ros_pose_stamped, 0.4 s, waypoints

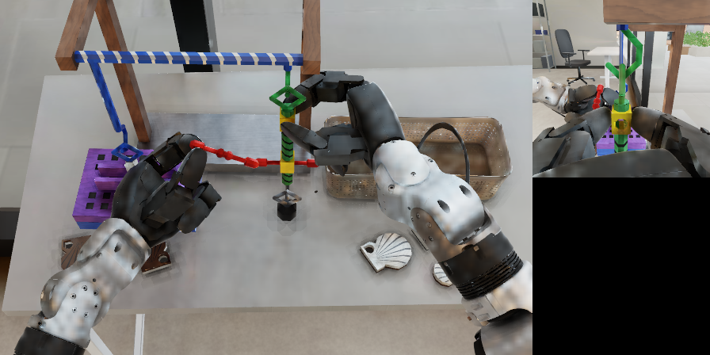R 392 14 214, -2 100 -1, 100 2 1, 16, tips -19 88 122, -17 111 114, -53 60 56. L 356 99 201, 28 -77 57, 95 13 -29, 5, tips 0 76 124, -1 88 127, 42 40 58. Camera -3 -1 702, 55 5 -83, 6 -100 -2
right_pose: {position: {x: 0.3921, y: 0.0138, z: 0.2138}, orientation: {x: -0.498, y: -0.509, z: -0.494, w: 0.498}}
right_gripper: {position: 0.0155}
right_thumb: {thumb_x: -0.0187, thumb_y: 0.0878, thumb_z: 0.1219}
right_index: {index_x: -0.0168, index_y: 0.1110, index_z: 0.1141}
right_middle: {middle_x: -0.0533, middle_y: 0.0599, middle_z: 0.0564}
left_pose: {position: {x: 0.3562, y: 0.0992, z: 0.2011}, orientation: {x: 0.193, y: 0.419, z: -0.632, w: 0.622}}
left_gripper: {position: 0.0053}
left_thumb: {thumb_x: 0.0004, thumb_y: 0.0764, thumb_z: 0.1242}
left_index: {index_x: -0.0008, index_y: 0.0883, index_z: 0.1271}
left_middle: {middle_x: 0.0423, middle_y: 0.0404, middle_z: 0.0584}

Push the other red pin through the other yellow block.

right_pose: {position: {x: 0.3919, y: 0.0142, z: 0.2136}, orientation: {x: -0.498, y: -0.509, z: -0.492, w: 0.500}}
right_gripper: {position: 0.0000}
right_index: {index_x: -0.0169, index_y: 0.1112, index_z: 0.1141}
left_pose: {position: {x: 0.3750, y: 0.0958, z: 0.2074}, orientation: {x: 0.061, y: 0.381, z: -0.676, w: 0.628}}
left_gripper: {position: 0.0000}
left_thumb: {thumb_x: 0.0004, thumb_y: 0.0762, thumb_z: 0.1243}
left_index: {index_x: -0.0007, index_y: 0.0888, index_z: 0.1273}
